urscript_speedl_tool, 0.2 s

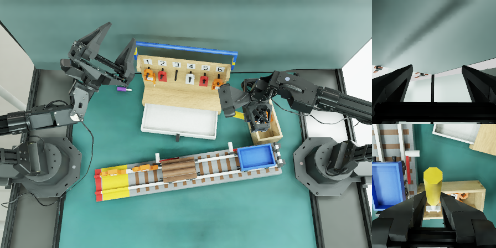R 194 835 317, -14 99 -4, -12 2 99, 16. L -141 567 411, 51 -39 76, -62 -79 1, 66. Camera 1035, 1 94 33, 100 -1 0

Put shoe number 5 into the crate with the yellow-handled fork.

speedl(in_tool([0.066, -0.103, -0.015, 0.05, -0.28, 0.30]), a=5) # right
rq_move(255) # right
speedl(in_tool([0.000, 0.000, 0.000, 0.00, 0.00, 0.00]), a=5) # left
rq_move(8) # left
